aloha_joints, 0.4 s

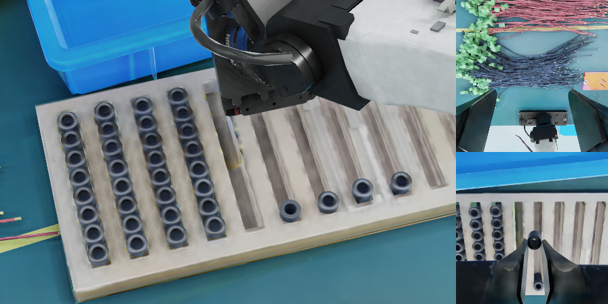R joints 26 100 69 -25 19 25, 386 -156 86, 60 -6 -80, -8 -100 1, 16. L joints 12 85 111 -87 6 10, 276 344 317, 50 -1 -87, -1 -100 0, 87. Camera -57 18 821, 46 -16 -87, -32 -95 1
[0.203, 1.479, 1.934, -1.511, 0.109, 0.179, 1.00, 0.456, 1.746, 1.197, -0.445, 0.327, 0.434, 0.18]

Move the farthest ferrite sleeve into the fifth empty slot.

[0.203, 1.479, 1.934, -1.511, 0.109, 0.179, 1.00, 0.365, 1.508, 0.936, -0.349, 0.278, 0.344, 0.01]
